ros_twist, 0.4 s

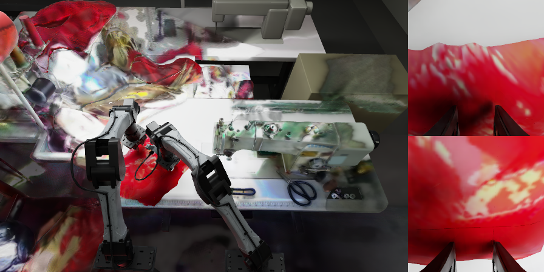R 354 101 41, 1 -3 -100, 85 -53 2, 31. L 442 261 45, 4 -2 -100, 83 -55 4, 30. Camera -120 -45 984, 56 2 -83, 4 -100 1

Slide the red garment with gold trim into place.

right_twist: {linear: {x: 0.000, y: 0.001, z: -0.022}, angular: {x: 0.00, y: 0.00, z: 0.00}}
right_gripper: {position: 0.030}
left_twist: {linear: {x: -0.001, y: 0.000, z: -0.024}, angular: {x: -0.02, y: 0.00, z: 0.01}}
left_gripper: {position: 0.030}
